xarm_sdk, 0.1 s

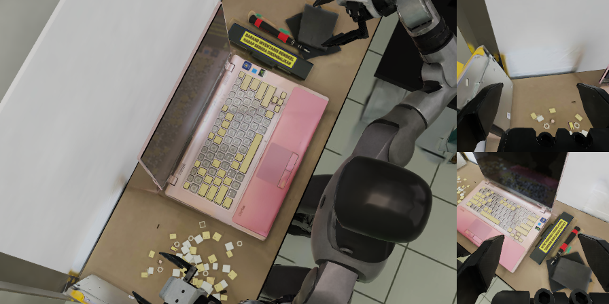R 172 -341 230, 68 41 -60, 49 -87 -4, 81. L 308 217 135, 93 -22 -28, -23 -97 -2, 81. Camera 139 246 1389, 9 -24 -97, -93 -36 0
right.set_servo_cartesian([172.0, -341.5, 229.7, -175.8, -53.0, 25.8])
right.set_gripper_position(850)
left.set_servo_cartesian([307.8, 216.5, 135.4, -176.5, -73.6, -16.8])
left.set_gripper_position(850)

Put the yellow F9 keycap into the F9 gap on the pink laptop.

left.set_servo_cartesian([317.8, 205.5, 143.1, -165.6, -74.6, -29.4])
